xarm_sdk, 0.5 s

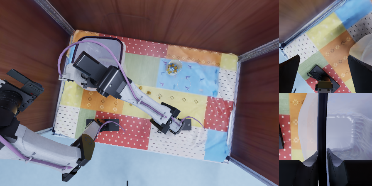R 241 181 277, 7 59 -80, 99 -11 1, 12. L 183 403 386, 48 45 -76, 69 -73 0, 87. Camera 151 -5 869, 6 0 -100, -1 -100 0
right.set_servo_cartesian([241.1, 180.9, 277.4, 179.4, -36.6, 83.8])
right.set_gripper_position(115)
left.set_servo_cartesian([182.6, 403.3, 386.1, -179.7, -40.9, 43.1])
left.set_gripper_position(850)

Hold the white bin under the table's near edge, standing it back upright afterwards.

right.set_servo_cartesian([239.5, 171.1, 310.9, 176.7, -41.0, 86.3])
right.set_gripper_position(0)
